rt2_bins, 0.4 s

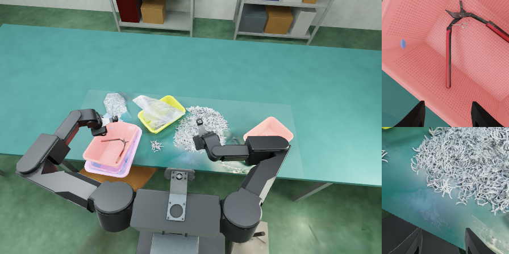R 388 -67 250, 47 22 -86, 43 -90 -1, 37. L 418 446 209, 14 0 -99, -90 -41 -13, 39. Camera -134 -37 1229, 52 2 -85, 8 -100 2

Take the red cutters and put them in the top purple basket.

0 128 128 128 128 128 128 157 127 127 136 128 128 128 153
